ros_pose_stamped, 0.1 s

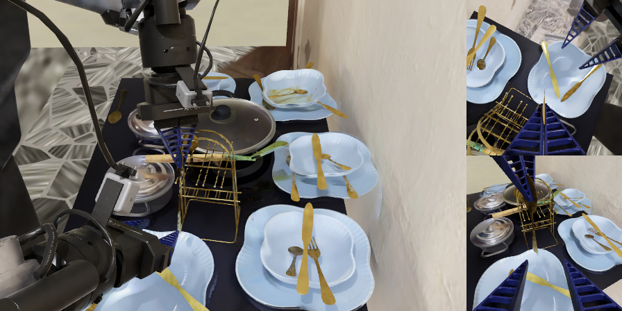R 309 -143 184, 40 82 -41, 90 -44 0, 51. L 335 -39 229, 9 -45 -89, -91 -40 12, 4. Camera 416 -605 692, 1 78 -62, 100 -1 0
right_pose: {position: {x: 0.3090, y: -0.1434, z: 0.1845}, orientation: {x: -0.714, y: -0.445, z: -0.458, w: 0.289}}
right_gripper: {position: 0.0513}
left_pose: {position: {x: 0.3350, y: -0.0385, z: 0.2294}, orientation: {x: 0.821, y: -0.518, z: 0.162, w: 0.174}}
left_gripper: {position: 0.0040}

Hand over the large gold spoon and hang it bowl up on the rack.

right_pose: {position: {x: 0.3089, y: -0.1436, z: 0.1845}, orientation: {x: -0.714, y: -0.444, z: -0.458, w: 0.289}}
right_gripper: {position: 0.0520}
left_pose: {position: {x: 0.3305, y: -0.0375, z: 0.2257}, orientation: {x: 0.815, y: -0.534, z: 0.164, w: 0.156}}
left_gripper: {position: 0.0000}
